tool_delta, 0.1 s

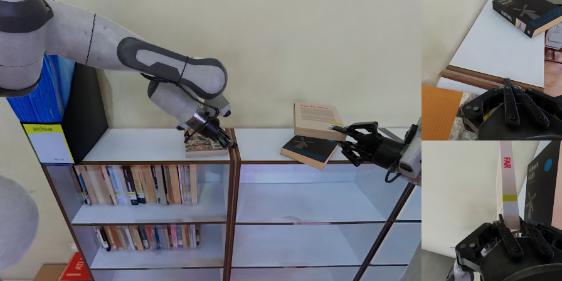R 374 315 592, -59 0 80, 2 100 1, 28. L 82 408 679, 67 69 26, 29 8 -95, 0. Camera 715, 0 50 87, 100 -1 0

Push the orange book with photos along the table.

R510526485500492503472 L487492487504501498500
